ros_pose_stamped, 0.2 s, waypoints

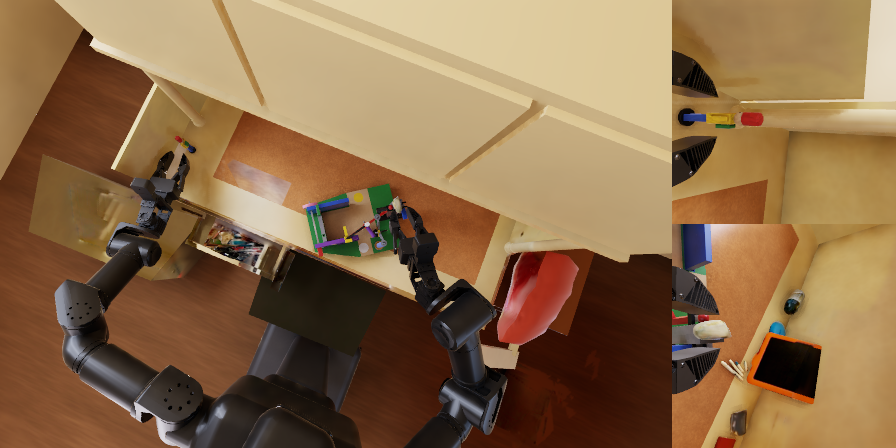R 604 -73 238, 73 47 -50, 54 -84 0, 31. L 536 648 80, 94 21 -27, 21 -98 -1, 37. Camera 413 46 1126, 11 4 -99, 38 -93 0
right_pose: {position: {x: 0.6035, y: -0.0727, z: 0.2379}, orientation: {x: -0.832, y: -0.244, z: -0.478, w: 0.142}}
right_gripper: {position: 0.0313}
left_pose: {position: {x: 0.5358, y: 0.6483, z: 0.0796}, orientation: {x: -0.792, y: -0.084, z: -0.600, w: 0.067}}
left_gripper: {position: 0.0366}

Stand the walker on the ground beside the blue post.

right_pose: {position: {x: 0.6035, y: -0.0727, z: 0.2378}, orientation: {x: -0.832, y: -0.244, z: -0.478, w: 0.142}}
right_gripper: {position: 0.0321}
left_pose: {position: {x: 0.5411, y: 0.6487, z: 0.0789}, orientation: {x: -0.792, y: -0.086, z: -0.601, w: 0.069}}
left_gripper: {position: 0.0360}
